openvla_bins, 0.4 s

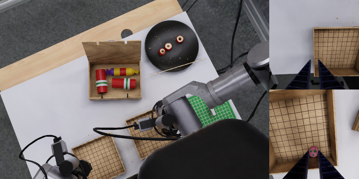R 99 112 1101, -17 21 96, -26 -95 16, 23. L -196 276 1027, -3 9 100, 92 -38 6, 20. Camera 1129, 0 -17 -99

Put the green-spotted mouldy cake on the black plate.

131 113 90 127 129 134 25 128 128 128 128 128 128 47
